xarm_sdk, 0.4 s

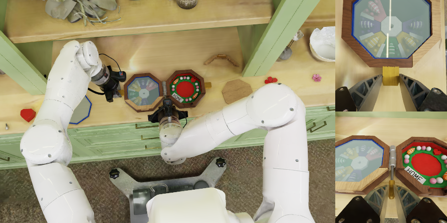R 467 -2 243, 71 0 -71, 0 -100 0, 10. L 557 186 235, -1 -26 -97, -100 1 1, 26. Camera 89 35 1233, 34 -4 -94, -11 -99 0
right.set_servo_cartesian([467.0, -1.8, 243.0, -180.0, -45.2, -0.2])
right.set_gripper_position(102)
left.set_servo_cartesian([557.0, 185.7, 235.3, 179.6, -15.1, -90.3])
left.set_gripper_position(255)

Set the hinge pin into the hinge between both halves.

right.set_servo_cartesian([477.1, -2.0, 243.0, -179.9, -45.1, -0.3])
right.set_gripper_position(0)
left.set_servo_cartesian([557.1, 185.9, 235.2, 179.7, -15.0, -90.2])
left.set_gripper_position(0)
